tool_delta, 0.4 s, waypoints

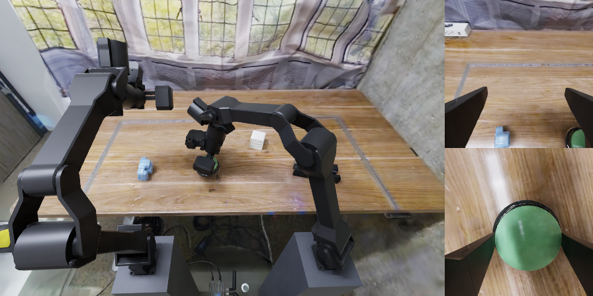R -55 564 471, -24 97 6, 25 1 97, 68. L -226 349 523, -2 62 78, 100 0 2, 86. Camera 629, 0 72 69, 100 0 0

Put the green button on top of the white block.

R424574450490501543495
